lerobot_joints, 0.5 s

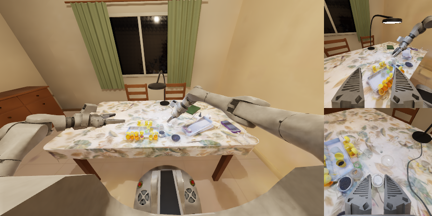R joints -19 -25 -65 -60 36 -53 34, 462 -54 65, 35 41 -84, 77 -64 1, 49. L joints 95 43 -31 -111 -24 40 -59, 303 331 221, 70 -58 -42, -64 -77 0, 119. Base. Camera -235 24 594, 87 -1 -49, -2 -100 -2
{"right_j1.pos": -19.4, "right_j2.pos": -24.9, "right_j3.pos": -64.8, "right_j4.pos": -60.4, "right_j5.pos": 35.6, "right_j6.pos": -52.5, "right_j7.pos": 33.5, "right_grip.pos": 41, "left_j1.pos": 95.4, "left_j2.pos": 42.6, "left_j3.pos": -30.7, "left_j4.pos": -110.9, "left_j5.pos": -23.8, "left_j6.pos": 39.9, "left_j7.pos": -59.4, "left_grip.pos": 99, "forward.pos": 0.0, "left.pos": 0.0, "turn_left.pos": 0.0}

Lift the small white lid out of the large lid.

{"right_j1.pos": -20.1, "right_j2.pos": -24.4, "right_j3.pos": -64.7, "right_j4.pos": -58.8, "right_j5.pos": 35.7, "right_j6.pos": -50.7, "right_j7.pos": 33.6, "right_grip.pos": 43, "left_j1.pos": 95.4, "left_j2.pos": 42.6, "left_j3.pos": -30.7, "left_j4.pos": -110.9, "left_j5.pos": -23.8, "left_j6.pos": 39.9, "left_j7.pos": -59.4, "left_grip.pos": 99, "forward.pos": -0.2, "left.pos": 0.2, "turn_left.pos": 0.0}
